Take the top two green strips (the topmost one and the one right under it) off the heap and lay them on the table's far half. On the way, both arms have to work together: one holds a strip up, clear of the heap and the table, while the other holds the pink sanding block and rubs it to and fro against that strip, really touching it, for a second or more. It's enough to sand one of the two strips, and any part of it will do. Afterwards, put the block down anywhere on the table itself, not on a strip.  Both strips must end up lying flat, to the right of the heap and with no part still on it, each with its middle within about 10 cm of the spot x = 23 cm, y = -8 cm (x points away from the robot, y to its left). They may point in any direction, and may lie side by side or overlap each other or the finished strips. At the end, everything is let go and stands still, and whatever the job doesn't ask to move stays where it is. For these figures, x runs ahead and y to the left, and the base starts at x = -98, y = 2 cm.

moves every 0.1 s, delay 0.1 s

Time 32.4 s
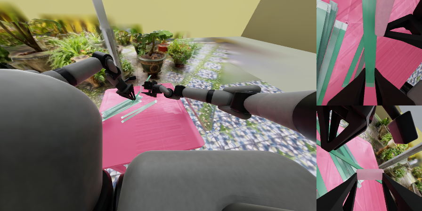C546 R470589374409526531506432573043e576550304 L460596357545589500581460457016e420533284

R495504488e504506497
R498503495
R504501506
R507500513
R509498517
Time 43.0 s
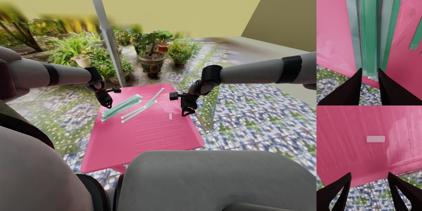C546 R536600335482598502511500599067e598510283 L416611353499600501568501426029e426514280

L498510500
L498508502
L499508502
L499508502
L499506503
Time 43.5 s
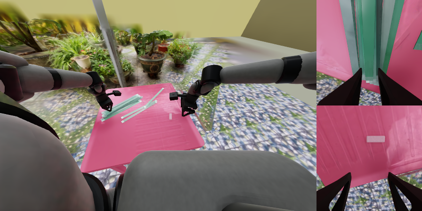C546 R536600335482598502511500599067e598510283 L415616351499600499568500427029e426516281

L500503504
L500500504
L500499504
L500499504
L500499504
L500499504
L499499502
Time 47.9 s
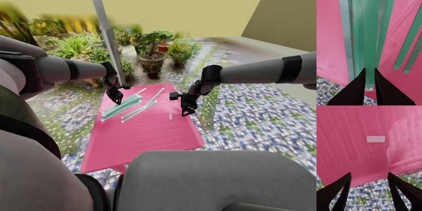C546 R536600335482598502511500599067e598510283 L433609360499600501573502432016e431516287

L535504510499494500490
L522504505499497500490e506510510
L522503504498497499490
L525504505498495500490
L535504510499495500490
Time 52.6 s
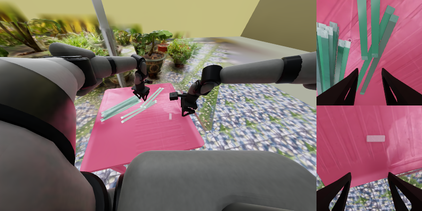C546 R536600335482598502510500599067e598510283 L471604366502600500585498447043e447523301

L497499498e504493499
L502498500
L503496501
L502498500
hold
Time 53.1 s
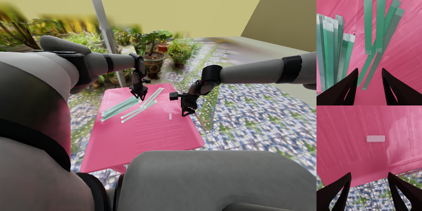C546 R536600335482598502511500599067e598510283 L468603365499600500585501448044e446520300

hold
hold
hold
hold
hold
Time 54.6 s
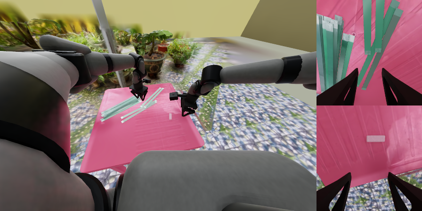C546 R536600335482598502511500599067e598510283 L469603365500600500585500448044e446520300

done
